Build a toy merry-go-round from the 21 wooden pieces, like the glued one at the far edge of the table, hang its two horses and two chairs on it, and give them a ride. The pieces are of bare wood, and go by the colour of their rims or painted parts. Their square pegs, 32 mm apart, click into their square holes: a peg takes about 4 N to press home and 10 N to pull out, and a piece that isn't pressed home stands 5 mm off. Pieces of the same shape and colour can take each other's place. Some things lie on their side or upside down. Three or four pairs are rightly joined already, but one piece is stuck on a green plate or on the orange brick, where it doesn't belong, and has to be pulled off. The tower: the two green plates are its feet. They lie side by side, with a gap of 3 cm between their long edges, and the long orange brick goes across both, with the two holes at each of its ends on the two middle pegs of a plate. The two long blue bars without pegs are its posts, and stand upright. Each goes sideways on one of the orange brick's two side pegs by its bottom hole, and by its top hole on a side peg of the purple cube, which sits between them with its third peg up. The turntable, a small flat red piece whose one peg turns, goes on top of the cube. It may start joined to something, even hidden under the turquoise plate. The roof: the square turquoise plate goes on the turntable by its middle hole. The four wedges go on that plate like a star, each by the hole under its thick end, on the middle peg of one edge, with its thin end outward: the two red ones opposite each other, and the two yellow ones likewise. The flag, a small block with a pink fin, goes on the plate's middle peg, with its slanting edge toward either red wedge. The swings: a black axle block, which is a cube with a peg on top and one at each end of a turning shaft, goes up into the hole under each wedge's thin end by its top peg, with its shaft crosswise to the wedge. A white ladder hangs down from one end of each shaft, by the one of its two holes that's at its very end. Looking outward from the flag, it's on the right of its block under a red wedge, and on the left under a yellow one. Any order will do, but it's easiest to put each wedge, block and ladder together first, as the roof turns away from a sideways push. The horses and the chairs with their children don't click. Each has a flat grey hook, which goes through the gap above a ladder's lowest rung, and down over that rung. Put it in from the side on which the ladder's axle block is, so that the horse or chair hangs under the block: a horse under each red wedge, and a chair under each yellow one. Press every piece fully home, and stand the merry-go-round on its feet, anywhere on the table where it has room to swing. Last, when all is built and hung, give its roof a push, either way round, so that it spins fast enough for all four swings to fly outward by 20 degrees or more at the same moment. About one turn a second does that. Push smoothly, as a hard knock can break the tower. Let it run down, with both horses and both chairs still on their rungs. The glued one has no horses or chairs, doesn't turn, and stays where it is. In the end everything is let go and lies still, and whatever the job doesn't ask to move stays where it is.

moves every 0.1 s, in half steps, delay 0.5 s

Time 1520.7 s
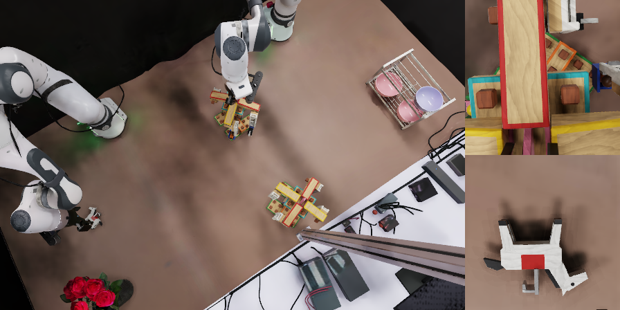C577 R331810252503600505427499568087e331668339 L497768374500600500464500407023e502690493

R509582464500500491500
R513572471498500492500
R512562474499500494500
R511554477
R510546479
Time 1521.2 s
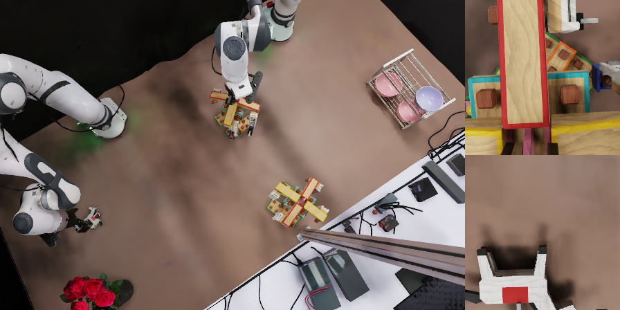C577 R325817251500600505427496568087e325670334 L497768374500600500464500407023e502690493

R510544479
R510544479
R508544480
R508546480497500495500
R508546480497500495500
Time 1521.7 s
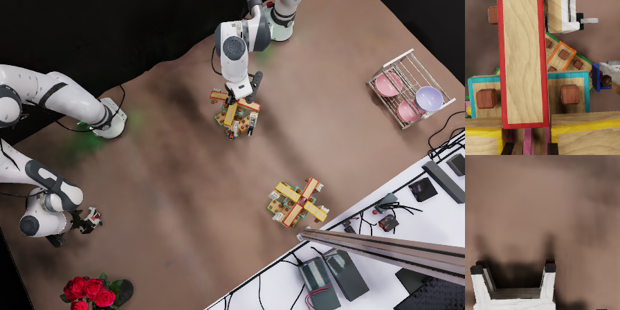C577 R325827249502600506427497568087e320675326 L497768374500600500464500407023e502690493

R508544480
R509542482
R511536481
R511532481
R508530480
